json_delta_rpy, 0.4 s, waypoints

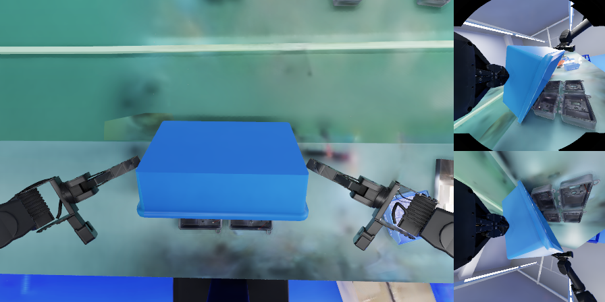R 333 -216 217, 46 84 -27, -8 34 94, 0. L 336 225 218, 46 -85 -27, 9 34 -93, 0. Camera 316 -24 881, 7 3 -100, 1 -100 -3

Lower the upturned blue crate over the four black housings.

{"right": {"position": {"x": -28.0, "y": 6.1, "z": -1.4}, "rotation": {"roll": -1.2, "pitch": -6.1, "yaw": 2.1}}, "left": {"position": {"x": -29.5, "y": -9.5, "z": -2.5}, "rotation": {"roll": 0.9, "pitch": -5.5, "yaw": -2.6}}}
